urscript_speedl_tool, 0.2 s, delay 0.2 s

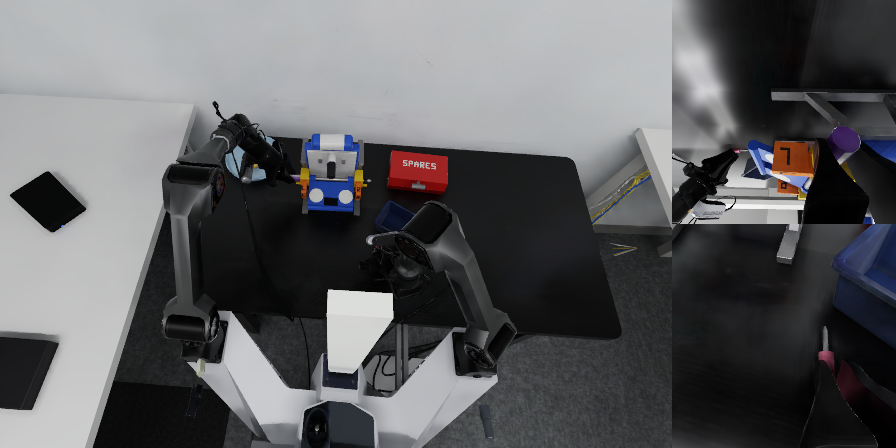R 139 969 419, -14 70 70, 98 1 19, 11. L -117 877 612, 53 85 -2, 4 0 100, 20. Camera 988, 2 89 46, 100 -2 0

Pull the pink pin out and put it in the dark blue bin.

speedl(in_tool([0.003, 0.001, 0.001, 0.00, 0.00, 0.00]), a=5) # right
rq_move(244) # right
speedl(in_tool([0.000, 0.000, 0.000, 0.00, 0.00, 0.00]), a=5) # left
rq_move(234) # left
